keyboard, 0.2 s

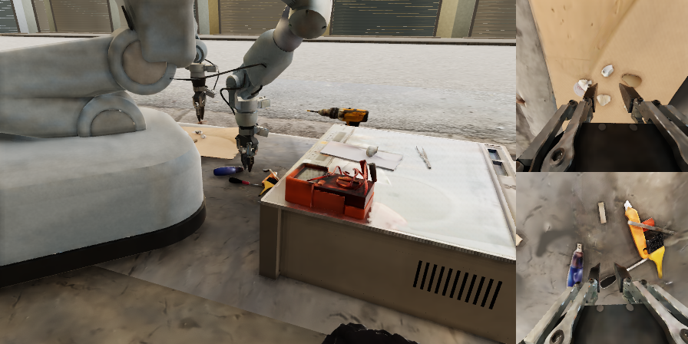R -37 470 1125, 0 100 1, 63 0 -78, 25. L -264 409 1573, 0 100 0, -16 0 -99, 39. Camera 512, 0 40 92, 100 0 0

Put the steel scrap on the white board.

R> d6 r1 w5 x1
